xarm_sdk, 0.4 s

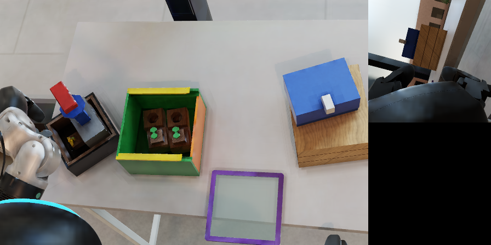R 178 -220 21, 99 0 10, 10 -24 -97, 41, tips -21 61 130, -23 109 124, -51 43 53. L 326 261 106, 15 -22 -96, 78 62 -2, 26, tips 20 64 126, 15 92 124, 47 33 51. Camera 1 -199 854, 40 25 -88, 12 -97 -23
right.set_servo_cartesian([178.1, -220.3, 21.2, -83.9, -13.7, -91.3])
right.set_gripper_position(349)
right.move_thumb(-21.3, 61.3, 130.5)
right.move_index(-23.2, 108.8, 124.5)
right.move_middle(-50.7, 42.6, 53.3)
left.set_servo_cartesian([325.6, 260.8, 106.0, -178.7, 15.2, 128.7])
left.set_gripper_position(229)
left.move_thumb(19.7, 63.7, 126.1)
left.move_index(15.3, 91.6, 124.0)
left.move_middle(47.1, 33.2, 50.7)

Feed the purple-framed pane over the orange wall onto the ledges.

right.set_servo_cartesian([179.2, -186.1, 8.3, -86.2, -3.8, -93.7])
right.set_gripper_position(401)
right.move_thumb(-21.3, 61.5, 130.5)
right.move_index(-22.9, 108.0, 124.3)
left.set_servo_cartesian([325.4, 260.9, 105.9, -178.8, 15.1, 128.7])
left.set_gripper_position(274)
left.move_thumb(19.7, 64.1, 126.1)
